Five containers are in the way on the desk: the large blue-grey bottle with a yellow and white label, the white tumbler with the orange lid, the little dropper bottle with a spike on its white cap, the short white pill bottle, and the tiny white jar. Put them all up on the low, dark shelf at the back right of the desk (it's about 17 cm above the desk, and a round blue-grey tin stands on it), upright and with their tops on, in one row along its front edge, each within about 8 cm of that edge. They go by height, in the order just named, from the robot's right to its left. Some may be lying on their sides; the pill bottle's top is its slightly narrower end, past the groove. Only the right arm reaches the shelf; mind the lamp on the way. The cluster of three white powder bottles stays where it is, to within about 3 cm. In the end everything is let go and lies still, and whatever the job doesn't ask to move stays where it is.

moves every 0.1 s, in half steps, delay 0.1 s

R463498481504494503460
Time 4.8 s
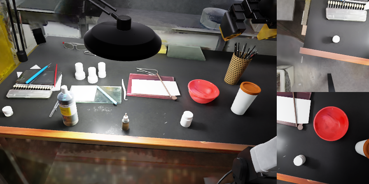C539 R573544367490586550599502515094 L398549344498590544599496512094

R424496464508490507460
R383504451507486512481
R365508447506486520500
R359520448501488522500
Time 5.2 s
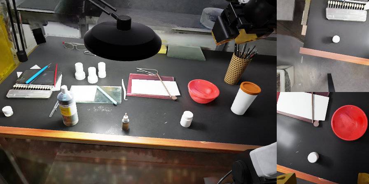C539 R559546362482585549596505526055 L398549344498590544599496512094

R359528448496490522500
R356540450490492519500
R353548454488492516500
R353550454488494516500
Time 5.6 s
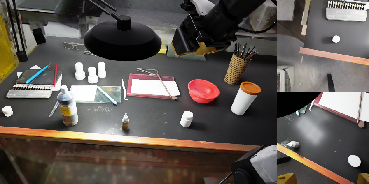C539 R532552354467584543590515541055 L398549344498590544599496512094

R356552450490494515500
R358548446492494518500
R359544448492494520500
R358546451490496519500
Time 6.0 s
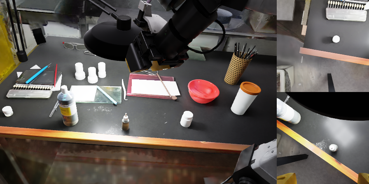C539 R506560345454582535583525550055 L398549344498590544599496512094

R356548450490498519500
R348530449486500525500
R342512446484500534500
R340506447480502535500
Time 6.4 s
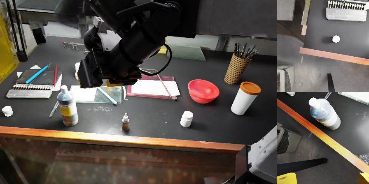C539 R480568337442576529576538553055 L398549344498590544599496512094

R337498444478502539500
R337500453482504539500
R341506460488506536500
R343516473500504534500
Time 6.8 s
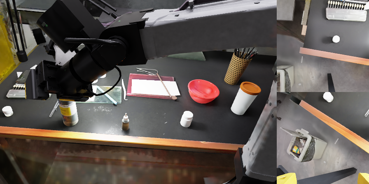C539 R453573330428565523566555550055 L398549344498590544599496512094

R344522484512502532500
R364534513538500520500
R383544540558500510500
R420546575572502495500
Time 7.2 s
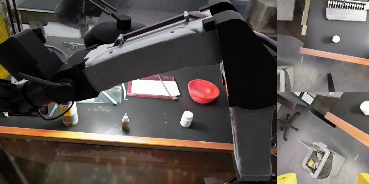C539 R428582328418551527556561556055 L398549344498590544599496512094

R444542598581506486500
R462536602582506479500
R468530601582506475500
R474528591570504474500
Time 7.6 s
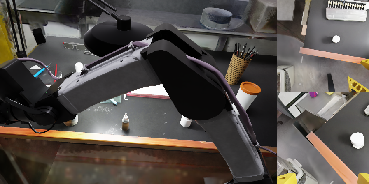C539 R418593339421543543559534573055 L398549344498590544599496512094

R473526578558504476500
R470520550535500486500
R466514530519496492500
R479512516509498495500
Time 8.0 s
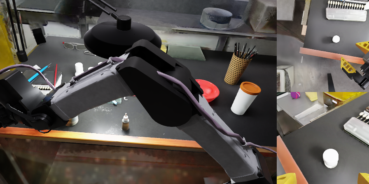C539 R415601349426541554561508579055 L398549344498590544599496512094

R494514510
R498508508
R499506507
R501512506
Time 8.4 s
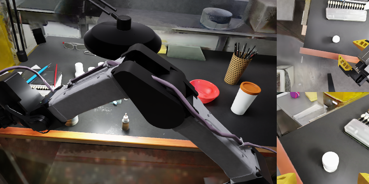C539 R414602350426540554561506579055 L398549344498590544599496512094

R500512504
R500512504
R500512504
R500512504
R500512504
R500512504
R500512504
R500508504
hold
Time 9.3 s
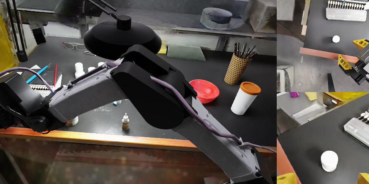C539 R414604351426540554561505579055 L398549344498590544599496512094

hold
R500494500
R500496500
hold
hold
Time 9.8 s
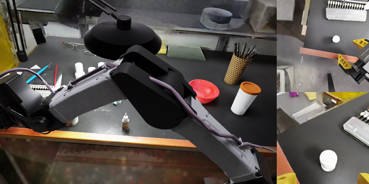C539 R414604351426540554561505579055 L398549344498590544599496512094

hold
R479506511498498501500
R456512524500496504500
R447524533500496504500
R453532532
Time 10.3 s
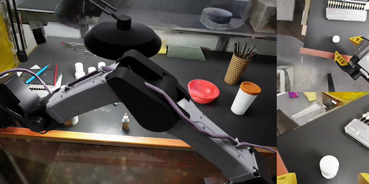C539 R410607354426539554561505579055 L398549344498590544599496512094

R464522522499496503491
R467508511499494503491
R472494503500494504490
R476486502501496506494
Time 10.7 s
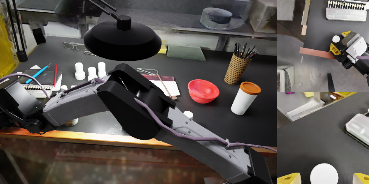C539 R406614358426540554561504579045 L398549344498590544599496512094

R489498501499498503500
R501512502499502498500
R504510503
R503508501
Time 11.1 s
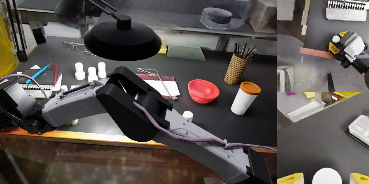C539 R405615359426540554561505579041 L398549344498590544599496512094

R503506501
R503506501
R503506501
R503506501
R503506501
R503506501
R500506500
R500506500
R500504500
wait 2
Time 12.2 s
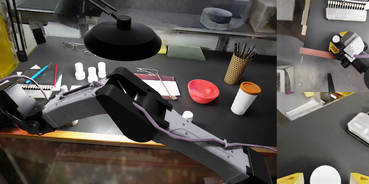C539 R405616359427540555561504579041 L398549344498590544599496512094

hold
R500498500498500501493
R500498500498500501493
R500498500498500501486
R499498498498500501486
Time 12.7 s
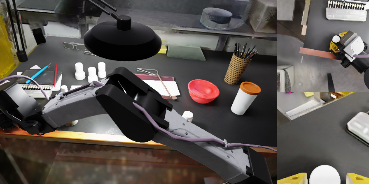C539 R405616359427540555561504579032 L398549344498590544599496512094

R499498498498500501486
R499498498498500501486
R499498498498500501493
R499498498498500501493
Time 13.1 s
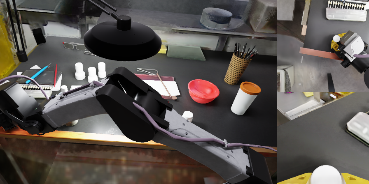C539 R406616359427541555561504579024 L398549344498590544599496512094

R491434500501500511493
R483372502503500519490
R501360502501498511490
R518348504501494506490
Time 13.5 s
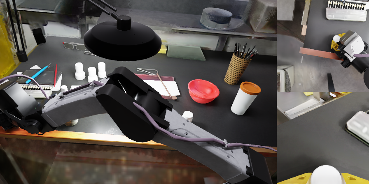C539 R406616359428543554562503579024 L398549344498590544599496512094

R540306515501494511490
R559282525502496512490
R573274531503494514490
R580278527506492515490
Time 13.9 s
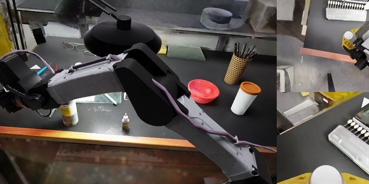C539 R414598362430547554562504578024 L398549344498590544599496512094

R586292517507488512490
R587304510506486511490
R583292508508482516490
R582276509511480521490
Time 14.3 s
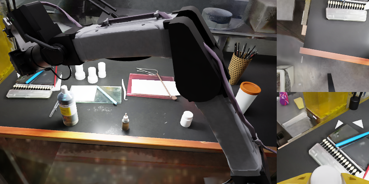C539 R429572368429545553562505578024 L398549344498590544599496512094

R586278508512480523490
R591284508515482524490
R592284515517484527490
R595284517520486528490
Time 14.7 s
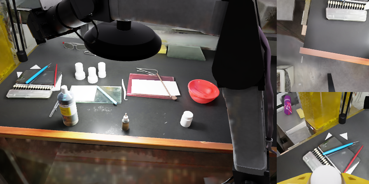C539 R443548374425542551559507581024 L398549344498590544599496512094

R602292530522492529490
R607302536524496528490
R612326549525502525490
R615346559523508522490
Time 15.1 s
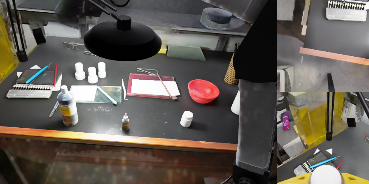C539 R459527385423533555560508580024 L398549344498590544599496512094

R605408582517514511490
R594458604511518503490
R588500614505524497490
R584530623503530494490
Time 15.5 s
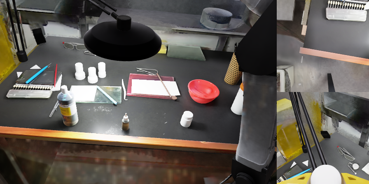C539 R478517403430527566570507571024 L398549344498590544599496512094

R576554621500530491490
R572554618502528492490
R568552615503528494490
R567548614504526495490
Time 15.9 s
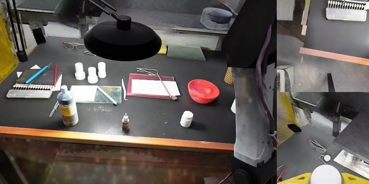C539 R491532424445534576582506557024 L398549344498590544599496512094

R564546616509524500490
R561548619511524503490
R560550620514522504490
R557552619516520505490
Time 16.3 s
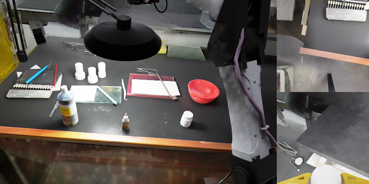C539 R502546445457535583590505544024 L398549344498590544599496512094

R551550613517516507490
R548546606517514507490
R531536583517510507490
R518526563514506506490
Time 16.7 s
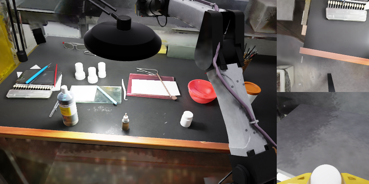C539 R511561465466529589594505534024 L398549344498590544599496512094

R503512539511502503490
R493500524508500502490
R489506513505498502490
R489516508
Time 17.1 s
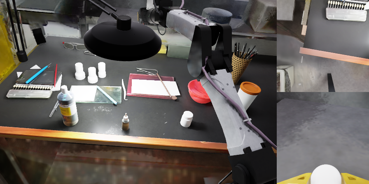C539 R514570472468529591595505532024 L398549344498590544599496512094

R491498505506498503490
R492490498505498502490
R492504498500496500490
R489520497497496499490
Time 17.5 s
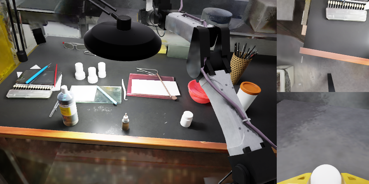C539 R514572473468526591595505532024 L398549344498590544599496512094

R489512497
R489510497
R489506497
R489504497
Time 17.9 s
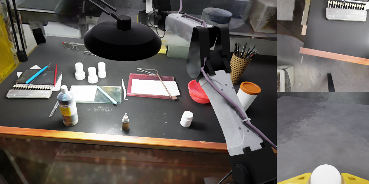C539 R514573473468527591595505532024 L398549344498590544599496512094

R489504497
R490500498
R490498498
R490498498
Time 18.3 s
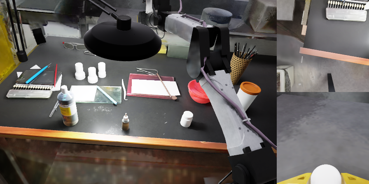C539 R514574473468528591595505532024 L398549344498590544599496512094

R490498498
R490498498
R490498498
R490498498
R490498498
R490498498502496499527
R490498498502496499527
R490498498502496499517
R490498498
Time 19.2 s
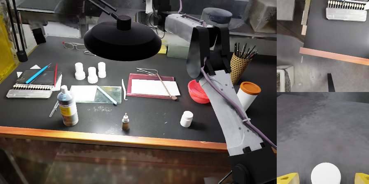C539 R514574473468528591595505532050 L398549344498590544599496512094

R490498498
R490496498
R495454487508496502500
R500410475514498504500
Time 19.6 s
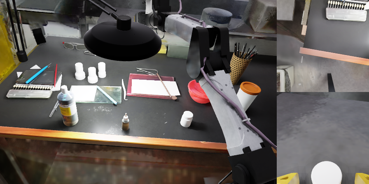C539 R514575473468528591595505532050 L398549344498590544599496512094

R509404457511498503500
R514384441514498504500
R518384415511488499513
R521396396505478493513
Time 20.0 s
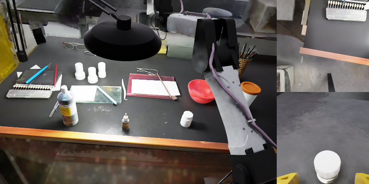C539 R515573468467528590594504533053 L398549344498590544599496512094

R532430372499460480507
R539460357494448472500
R553482349493442470500
R554490346496438471500
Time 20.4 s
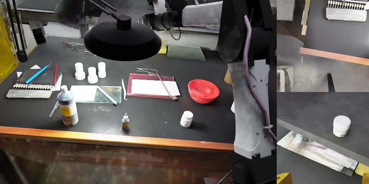C539 R520571448455541580587499549063 L398549344498590544599496512094

R546488344504434478500
R541484342507432483500
R541484340510434488500
R542484341512436493500
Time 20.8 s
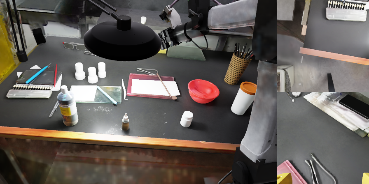C539 R532578425441554560569496572063 L398549344498590544599496512094

R542486341516440500500
R541488342518442504500
R539490343519448510500
R537488344522452516500
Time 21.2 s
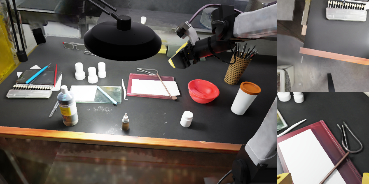C539 R542582400429557541549498587063 L398549344498590544599496512094

R536488347525460521500
R535490350527468524500
R536492359528480528500
R539494368532492530500
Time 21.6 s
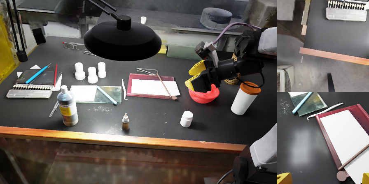C539 R551587375419550530537504593063 L398549344498590544599496512094

R539496386534506530500
R540496401536516526500
R530526437531520520500
R522558468527522513500
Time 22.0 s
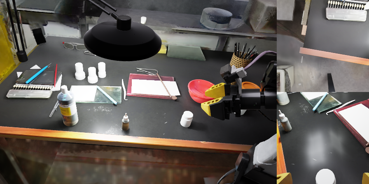C539 R560591355415536539544509589063 L398549344498590544599496512094

R500562487514510504500
R484550491498500501500
R482526496
R480518492491498505500
